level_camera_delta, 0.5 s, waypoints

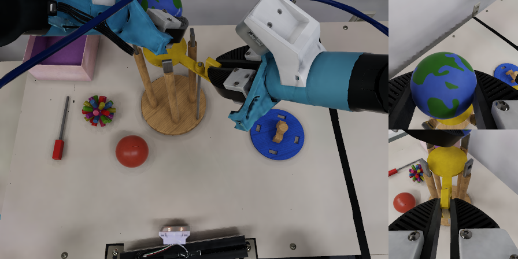R 40 353 219, -64 62 46, 58 0 81, 10. L -46 320 294, 50 66 56, 75 -1 -66, 54. Camera 622, 1 94 33, 100 -1 0

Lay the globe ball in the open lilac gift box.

R500500500500500500490 L499484498500500501459
